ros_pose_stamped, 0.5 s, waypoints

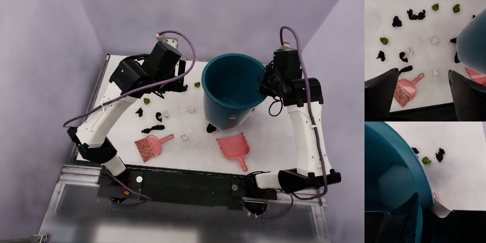R 321 -259 348, 74 -10 -67, -20 -98 -8, 10. L 287 96 385, 76 -15 -63, -13 -99 7, 74. Camera -161 19 947, 46 3 -89, 8 -100 1
right_pose: {position: {x: 0.3215, y: -0.2593, z: 0.3480}, orientation: {x: 0.907, y: -0.109, z: 0.406, w: 0.005}}
right_gripper: {position: 0.0104}
left_pose: {position: {x: 0.2870, y: 0.0962, z: 0.3851}, orientation: {x: 0.902, y: -0.044, z: 0.425, w: 0.061}}
left_gripper: {position: 0.0738}

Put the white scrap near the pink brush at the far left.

right_pose: {position: {x: 0.2655, y: -0.3832, z: 0.3530}, orientation: {x: 0.872, y: -0.279, z: 0.395, w: 0.082}}
right_gripper: {position: 0.0000}
left_pose: {position: {x: 0.2693, y: 0.0762, z: 0.2612}, orientation: {x: 0.896, y: -0.312, z: 0.309, w: 0.076}}
left_gripper: {position: 0.0748}
